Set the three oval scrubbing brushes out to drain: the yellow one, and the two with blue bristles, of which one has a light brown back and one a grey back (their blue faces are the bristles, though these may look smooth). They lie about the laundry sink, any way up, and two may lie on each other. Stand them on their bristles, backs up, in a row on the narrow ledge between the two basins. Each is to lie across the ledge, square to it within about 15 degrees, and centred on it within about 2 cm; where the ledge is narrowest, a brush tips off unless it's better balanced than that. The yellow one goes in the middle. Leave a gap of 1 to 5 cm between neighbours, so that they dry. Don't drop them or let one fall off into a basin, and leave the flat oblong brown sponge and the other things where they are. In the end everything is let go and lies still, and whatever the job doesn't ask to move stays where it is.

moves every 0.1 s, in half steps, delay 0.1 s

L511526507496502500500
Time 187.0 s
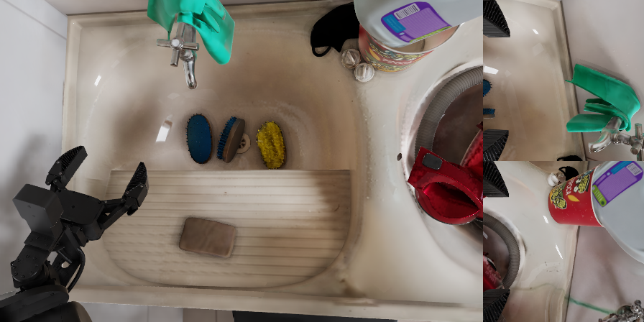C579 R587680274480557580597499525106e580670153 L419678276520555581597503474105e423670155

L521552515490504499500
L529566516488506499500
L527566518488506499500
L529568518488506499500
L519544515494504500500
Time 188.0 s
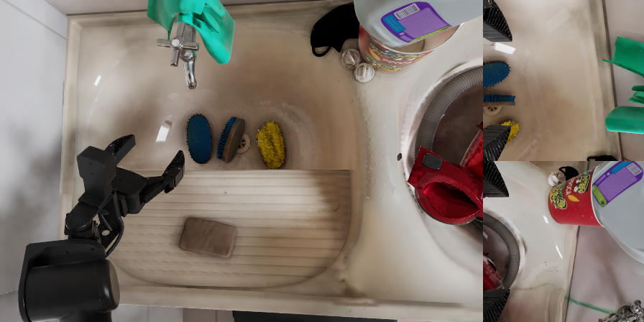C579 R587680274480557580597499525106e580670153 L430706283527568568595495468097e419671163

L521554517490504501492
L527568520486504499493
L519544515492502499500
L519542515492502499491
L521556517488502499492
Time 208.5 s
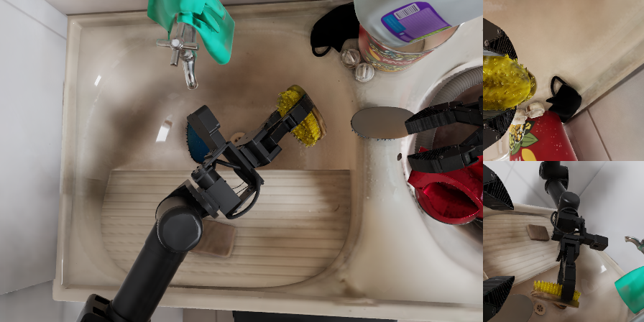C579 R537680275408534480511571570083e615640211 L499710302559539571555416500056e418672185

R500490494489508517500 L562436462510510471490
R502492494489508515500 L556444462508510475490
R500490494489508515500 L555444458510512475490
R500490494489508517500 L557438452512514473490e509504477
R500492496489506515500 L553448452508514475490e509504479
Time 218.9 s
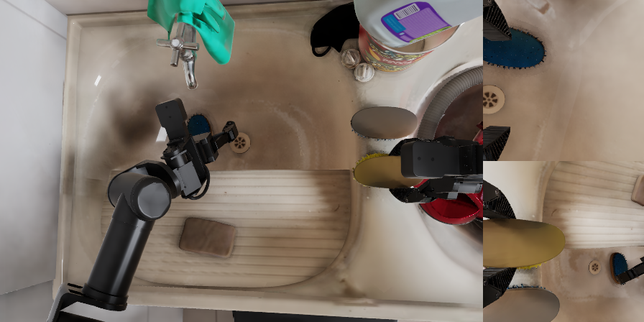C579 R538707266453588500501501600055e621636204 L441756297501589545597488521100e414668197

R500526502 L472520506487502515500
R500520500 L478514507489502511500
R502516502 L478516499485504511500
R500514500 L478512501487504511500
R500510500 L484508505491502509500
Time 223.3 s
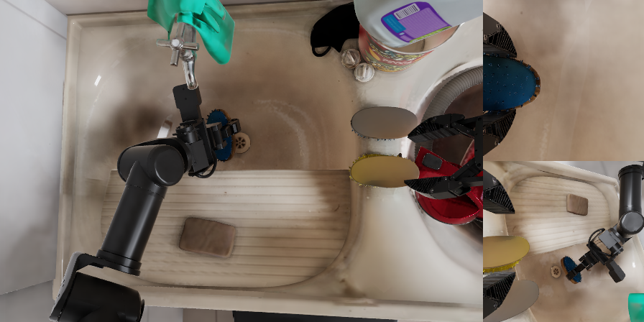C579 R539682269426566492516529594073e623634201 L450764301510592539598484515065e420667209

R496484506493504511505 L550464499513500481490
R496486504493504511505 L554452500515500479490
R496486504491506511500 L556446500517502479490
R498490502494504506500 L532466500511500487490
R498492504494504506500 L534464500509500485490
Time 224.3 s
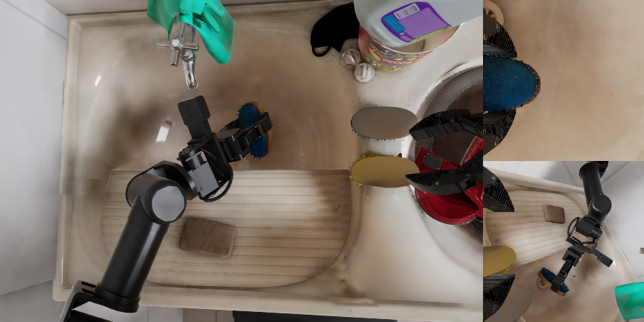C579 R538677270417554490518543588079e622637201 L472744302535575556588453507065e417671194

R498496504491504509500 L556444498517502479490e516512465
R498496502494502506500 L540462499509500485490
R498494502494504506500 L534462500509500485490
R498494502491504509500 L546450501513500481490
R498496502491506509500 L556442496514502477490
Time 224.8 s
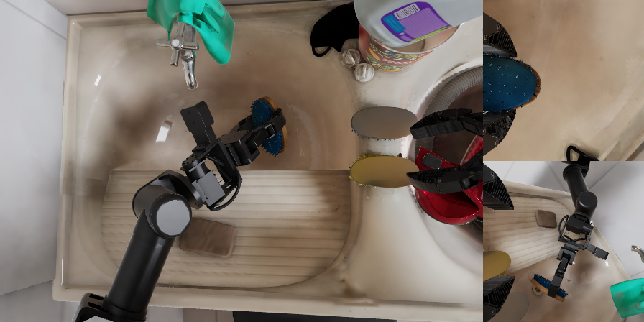C579 R538677271413548489518551584082e621638202 L483733302546562563580440501065e419672188

R498496502494504506500 L538462497509502485490
R500496502494502506500 L532462496509502485490
R498494502491504509500 L542446493513504479490
R496494502489504509500 L547440491514504477490
R498496504491506509506 L543440487513506477490
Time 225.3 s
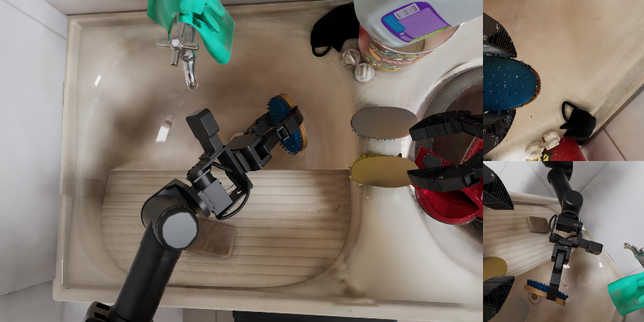C579 R537676271410542489517559579082e620640202 L493722300557547568569428492065e420673183

R498494504489506511506 L543436483512508475490
R498496504491504511505 L535442484513506477490
R498494502491504511505 L531442482513508477490
R498494502489506511500 L533436478512510475490
R498496502489506509500 L527442480511508477490
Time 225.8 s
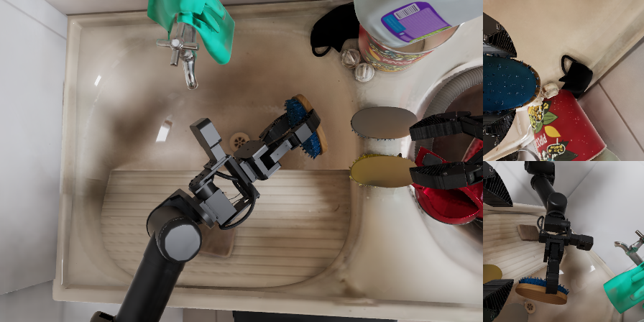C579 R537675271406532490515567572090e618642202 L503707296570526567551417479065e421674179

R498496504491504509500 L527444478509510477490
R498494504491504511500 L530438476510510475490
R498494504491504509500 L527442480511510479490
R498494502489506509505 L529442478511510477490
R498494504489506511505 L532434476512510475490
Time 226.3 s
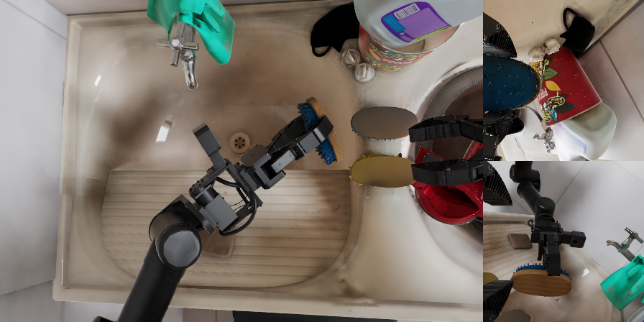C579 R536675272403524491513575565091e617644202 L509693290579506562532411468065e421674177

R500496504491506509500 L531442478511508477490
R498496502491504511500 L531442478511510477490
R498494504491504511500 L531440478511510477490
R498496502491504509500 L529444480509510479490
R500496502494504504500 L517464489505506486490
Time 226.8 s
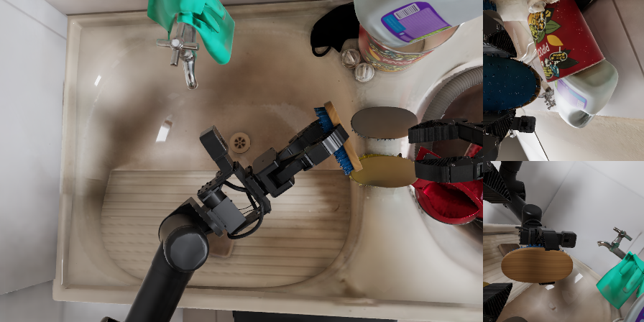C579 R536674272401516493509582557095e615646202 L516679285582485555511410458065e423674177

R500496502496504504500 L515470491505504490490
R500496502496502506500 L515470489505504490490
R500498502494502504500 L515468489505506488490
R498498502496502504500 L511472491505504490490
R498496502e492510499 L510478493503504492490
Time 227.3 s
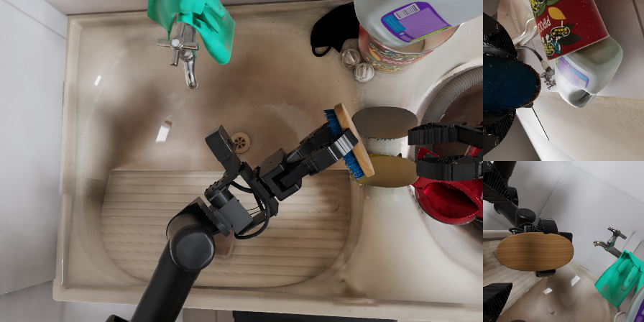C579 R536674272401512494507584554095e615647201 L519673283583476551502411455065e424675178

R500496502498502502500 L510482493504502494490e493498509
R500494502 L508484495504502494490e491498509
R500496502498500502500 L507486491504504496490
L506486494
R498498502498502502500 L506484496502502496490
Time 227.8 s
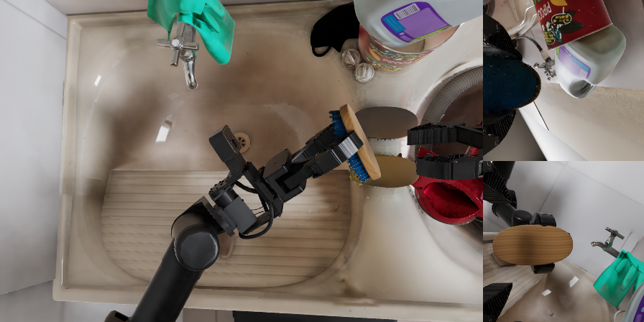C579 R536674272401511495507585553095e614648201 L521671282583472549498412453065e424675179

L506486496502502494490
L504490496
L502494498
L502494498
L502494498
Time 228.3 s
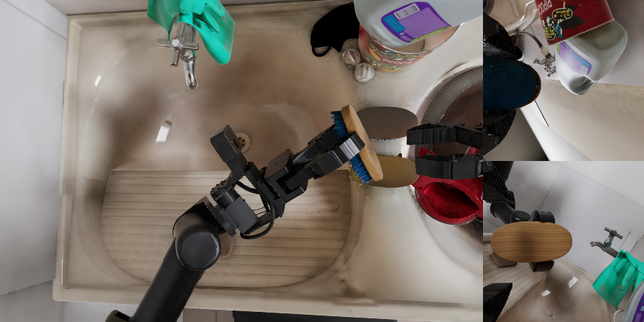C579 R535673273401510496506585552095e614649201 L521669281582470548496412453065e424675179

L502494500
L502494500
L500496500
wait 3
R488496495504502494500
R475494490511504485500
R459496489509502491500
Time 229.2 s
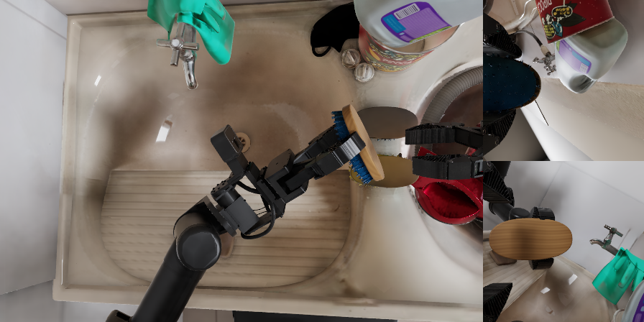C579 R533673272401515498512583554095e613650200 L522669281582470548495412452065e425675179

R451502493
R452506495
R456506495
R464504496 Le486496507
R470502496 Le486496507
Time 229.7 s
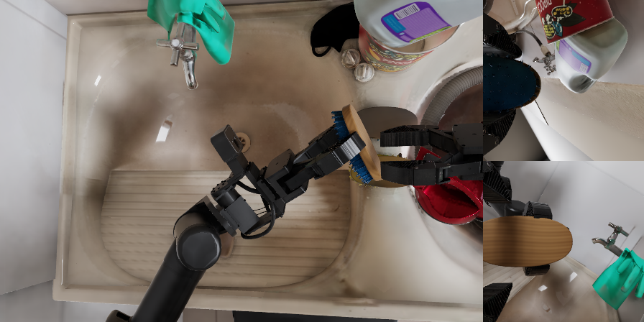C579 R522675271401516499513582555095e610654199 L521668281582469548495412452065e424675179

R480502499 L502502498
R486500499
R492500501500500500460
R496498498500500500460
R498498498500500500460
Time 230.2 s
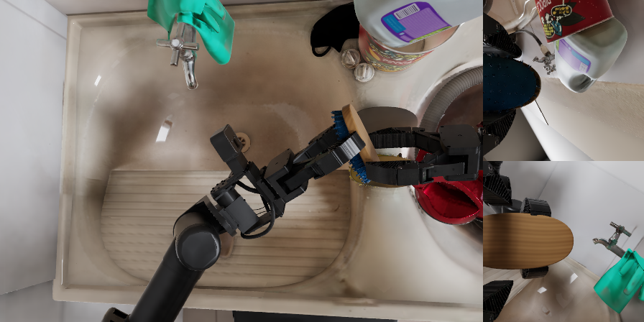C579 R519675271401516499513583555073e608655200 L522669281582469548495412452065e423674180

R500500500500500500469
R500500500500500500476
R500500500500500500476
R500500500500500500476
L500500500500500500528
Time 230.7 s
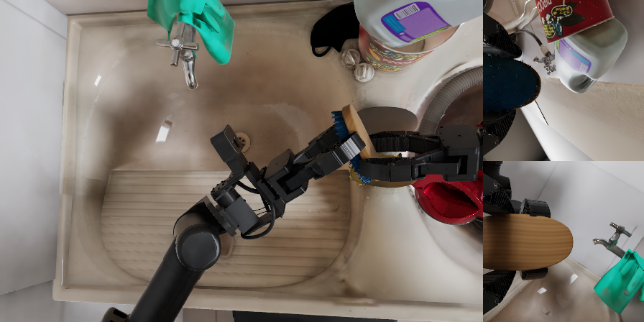C579 R519675271401516499513583555067e608655200 L522669281582469548495412452065e423674180

L500500500500500500528
L500500500500500500524
L500502500500500500510
hold
hold
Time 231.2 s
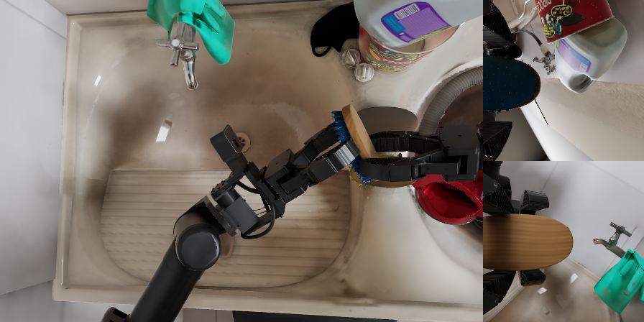C579 R519675271401516499513583555067e608655200 L521669281582469548495412452091e422674179

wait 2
R504498500 L483506489
R508498499 L464514478
R518496501 L446522472
R526496500 L440524466
R524496502 L448520471
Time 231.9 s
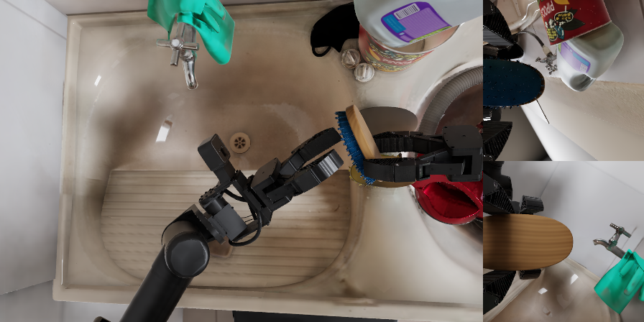C579 R522674271401516499512583555067e610654199 L513672276582469548495412452091e417672176

R520506493507494487490 L447500490
R517516481514490477490 L438476506
R511510481515490481490 L449476509
R509512479515490481490 L451476509
R511516477516488477490 L442474508
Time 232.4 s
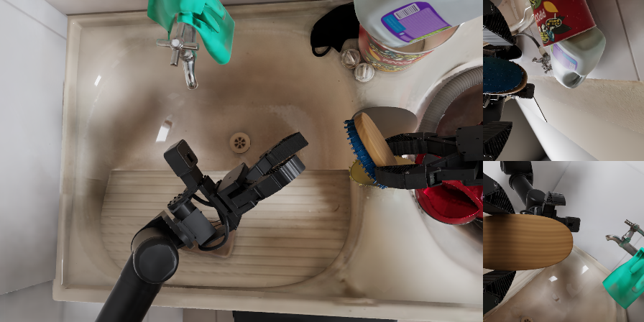C579 R526678268405530495520575563067e614649199 L500669275582469548495412453091e408668173

R509510481513490481490 L449476509
R511512479515488479490 L476490504e494496494
R514520475518486471490 L496498498e506504494
R516520471520484469490
R514518469520484471490
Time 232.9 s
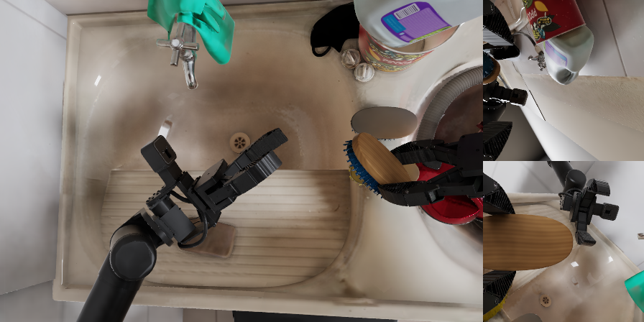C579 R530682262415552491528559576067e619643199 L493666277582469548495412452091e405665172

R514520469522482470490
R514520469522480472490
R514520467520478473490
R514520467520478475490
R512518467522476474490
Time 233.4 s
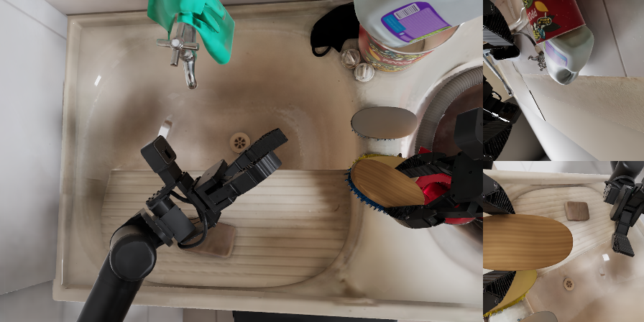C579 R534688255432573490526536590067e623636198 L493666277582469548495412452091e405665172

R512518465522476474490
R512518465520476475490
R514520465520476475490
R512520465520476477490
R510522465518478477490
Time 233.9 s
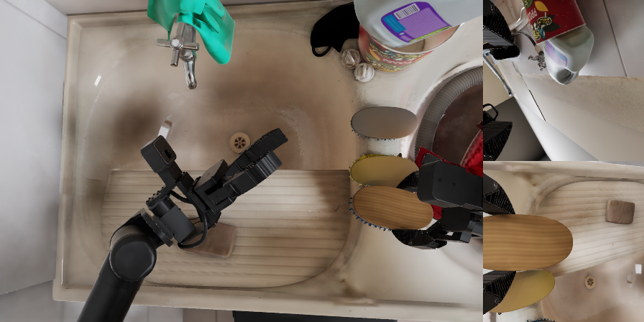C579 R538693248452588495513513598067e626630199 L493666277582469548495412452091e405665172

R510530469517480479490
R506536472515482483490
R505548478507488489490
R501552484502494494490
R503548492502496496490
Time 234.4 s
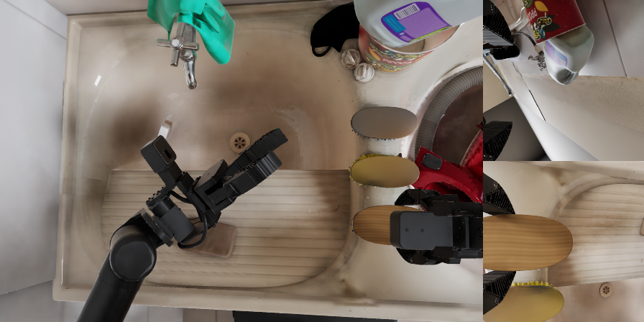C579 R540703243465594500502501600067e626629199 L493666277582469548495412452091e405665172

R499538490
R499532492
R502526496
R500520498
R500516498
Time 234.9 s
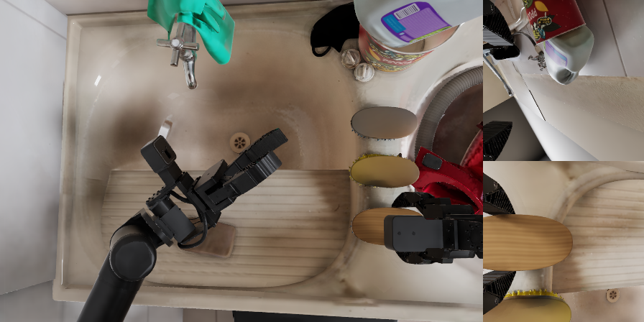C579 R540710242465594500500500600067e626631198 L493666277582469548495412452091e405665172

R498514498
R498512498
R500512498
R500512498
R500512498
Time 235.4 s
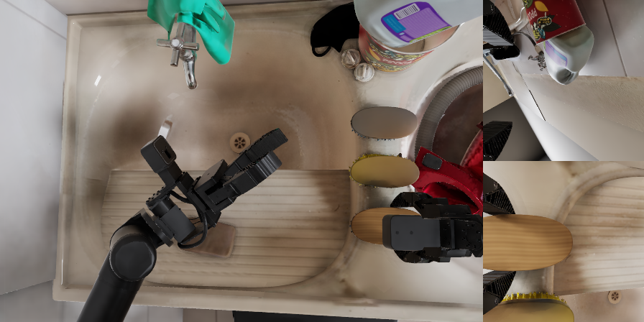C579 R540713242465594500500500600067e625632198 L493666277582469548495412452091e405665172

R500506498
R500506498
R502504496
R502504496
R502504496
R502504496
R502504496
R502504496
R502504496498502498514
R502504496498502498514
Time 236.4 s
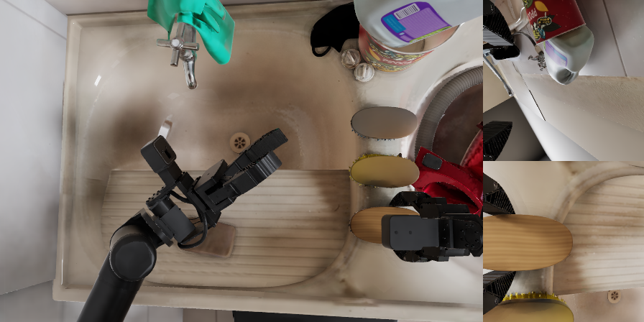C579 R540713242465594500501500600067e625633198 L493666277582469548495412452091e405665172

R502502498498500500512
R498498502500500502506
hold
hold
hold
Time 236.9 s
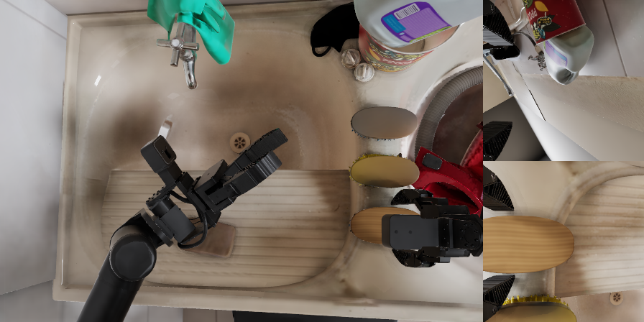C579 R540714242465594499501501600080e625632198 L493666277582469548495412452091e405665172

hold
R500498500
R502496500
R508482499
R512468501
R520446503
R526430504
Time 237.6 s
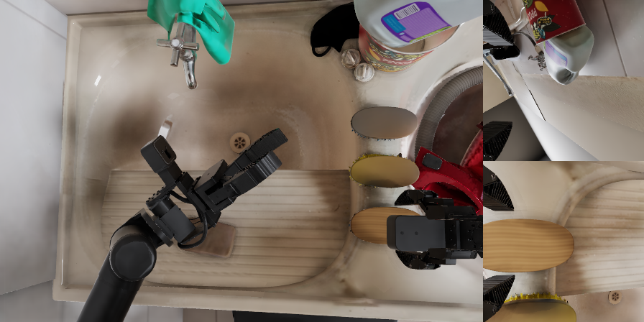C579 R542708241465594498501502600080e628626196 L493666277582469548495412452091e405665172

R547418507
R565414508
R577412509
R577414507
R549448509
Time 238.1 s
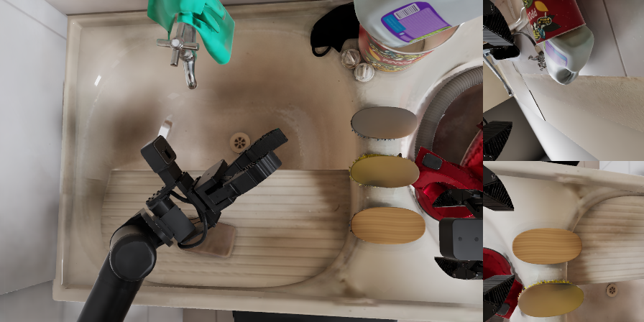C579 R555687241464593498500502600080e633607189 L493666277582469548495412452091e405665172

R523482511
hold
hold
hold
hold
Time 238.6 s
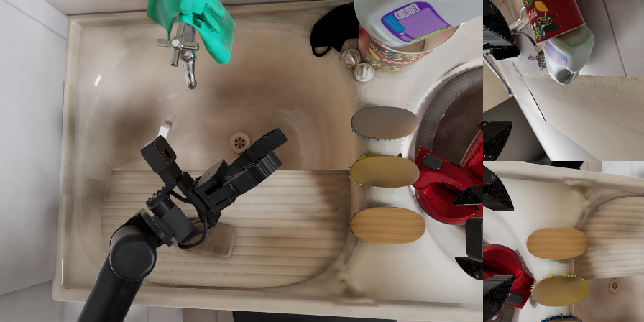C579 R558685242465594500501501600080e634599185 L493666277582469548495412452091e405665172

hold
hold
hold
hold
hold
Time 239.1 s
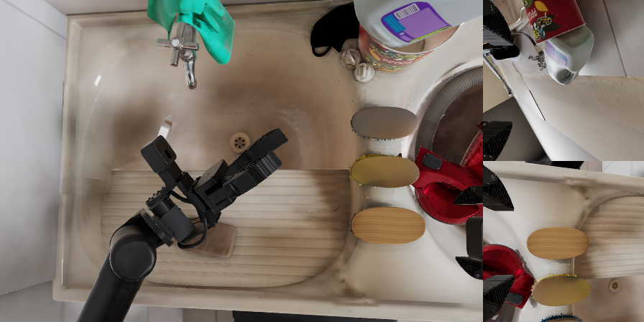C579 R558685242465594500501501600080e634599185 L493666277582469548495412452091e405665172

hold
hold
hold
hold
hold
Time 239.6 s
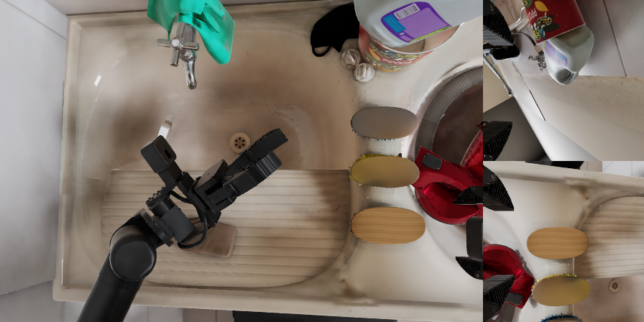C579 R558685242465594500501501600080e634599185 L493666277582469548495412452091e405665172

done
